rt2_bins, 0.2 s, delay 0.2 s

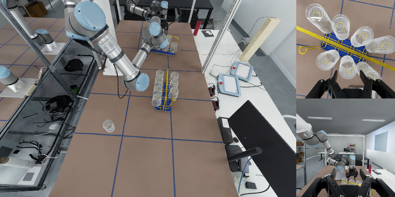R 418 62 552, 2 100 -4, 100 -2 1, 88. L 507 440 189, 0 0 -100, -99 -14 0, 79. Camera 403 -1122 1004, -2 57 -82, 100 5 1

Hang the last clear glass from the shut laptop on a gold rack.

0 128 128 128 128 128 128 1 128 128 128 128 128 128 26
